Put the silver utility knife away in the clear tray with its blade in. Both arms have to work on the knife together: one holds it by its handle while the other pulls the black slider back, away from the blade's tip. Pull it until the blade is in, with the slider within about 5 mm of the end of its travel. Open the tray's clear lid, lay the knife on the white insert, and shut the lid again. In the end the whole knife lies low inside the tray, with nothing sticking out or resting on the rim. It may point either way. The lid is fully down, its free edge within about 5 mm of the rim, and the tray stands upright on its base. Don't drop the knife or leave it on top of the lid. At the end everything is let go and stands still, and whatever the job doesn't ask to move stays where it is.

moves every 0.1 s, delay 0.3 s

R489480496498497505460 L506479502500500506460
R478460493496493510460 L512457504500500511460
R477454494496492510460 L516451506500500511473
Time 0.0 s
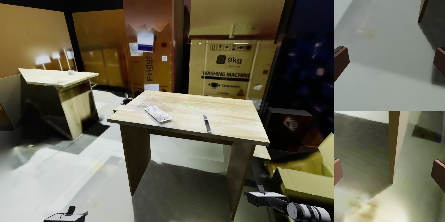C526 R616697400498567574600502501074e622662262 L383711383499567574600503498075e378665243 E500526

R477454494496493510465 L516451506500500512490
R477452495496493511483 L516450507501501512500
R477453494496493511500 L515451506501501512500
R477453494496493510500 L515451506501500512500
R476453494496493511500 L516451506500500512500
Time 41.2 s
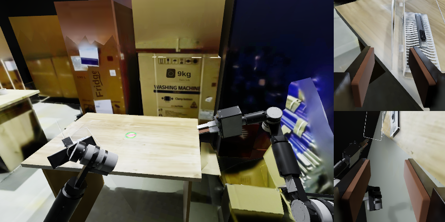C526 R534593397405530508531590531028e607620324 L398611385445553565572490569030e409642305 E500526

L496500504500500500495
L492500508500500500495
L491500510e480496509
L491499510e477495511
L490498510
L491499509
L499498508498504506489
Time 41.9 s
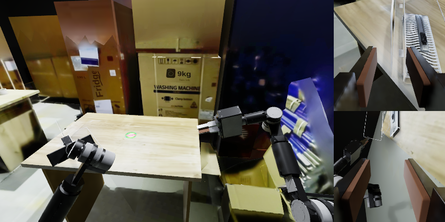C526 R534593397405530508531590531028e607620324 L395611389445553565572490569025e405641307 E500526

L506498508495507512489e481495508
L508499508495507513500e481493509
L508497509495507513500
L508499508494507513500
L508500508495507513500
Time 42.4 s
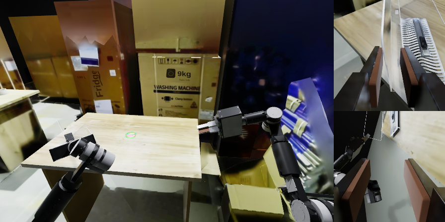C526 R534593397405530508531590531028e607620324 L395611394443549567578505563015e397639311 E500526

L509501508495507513500
L509501508494507513500
L508502508494506513500
L508502508494506514500
L509503508494506514500
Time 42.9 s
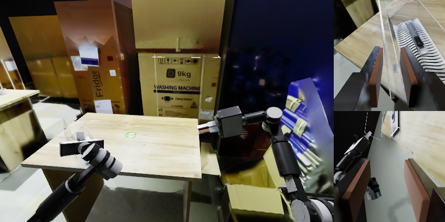C526 R534593397405530508531590531028e607620324 L399611398441542569581529551015e392637313 E500526

L508504508494505513500
L508505507494505513500
L508505507494505514500
L507506507494504514500e504503497
L507507507494504514500e507506495
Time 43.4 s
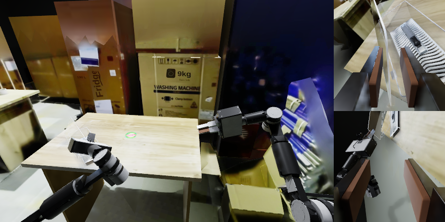C526 R534593397405530508531590531028e607620324 L404614402439534572574557535015e389634315 E500526

L507509505493504513500
L507508505494504513500
L506508506494504514500
L506509506494503514500e507508492
L504506503497502508500e512512488
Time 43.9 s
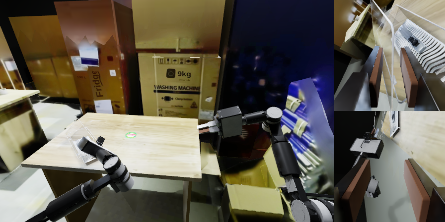C526 R534593397405530508531590531028e607620324 L408617406437527573559577523015e390635315 E500526

L504509501494502507500
L505510503491503511500
L505508502493503509500e508506494
L505506499494502507500e512509491
L506507496496500503500
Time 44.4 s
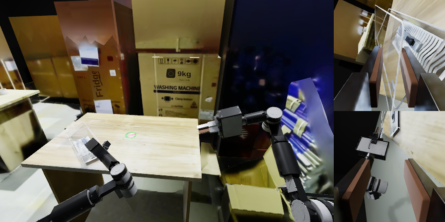C526 R534593397405530508531590531028e607620324 L411623408436522574540591508015e392638313 E500526

L506505496
L507503493
L509502491e512509489
L510488490500500500536e517506492
L511476487500500500536
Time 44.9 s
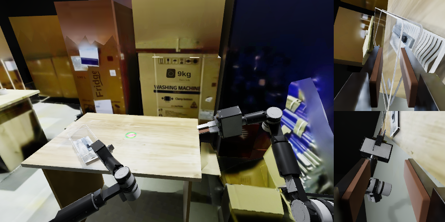C526 R534593397405530508531590531028e607620324 L413625407436522574535594502015e396639310 E500526

L512472487500501500514
L512471488
L507483494
L502496500e505501498
Le503502497
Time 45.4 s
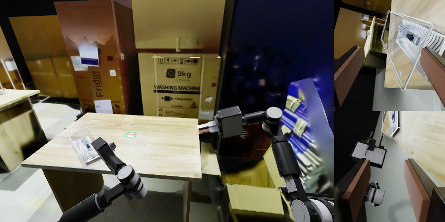C526 R534593397405530508531590531028e607620324 L420614399436522574534594502050e403640309 E500526

hold
hold
hold
hold
hold
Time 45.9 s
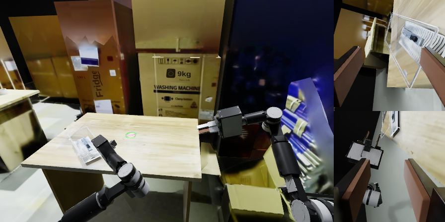C526 R534593397405530508531590531028e607620324 L420613399437522574535594502050e405639310 E500526

hold
hold
hold
hold
hold
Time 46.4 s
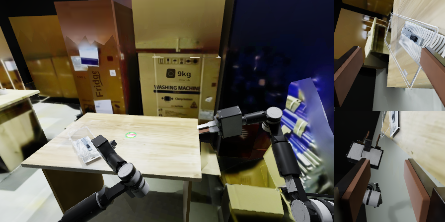C526 R534593397405530508531590531028e607620324 L420613399437522574535594502050e405639310 E500526

hold
hold
hold
hold
hold
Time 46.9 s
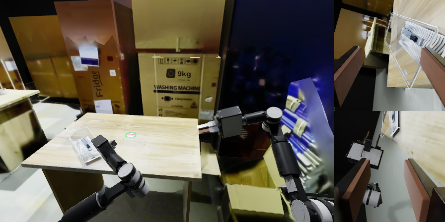C526 R534593397405530508531590531028e607620324 L420613399437522574535594502050e405639310 E500526

done
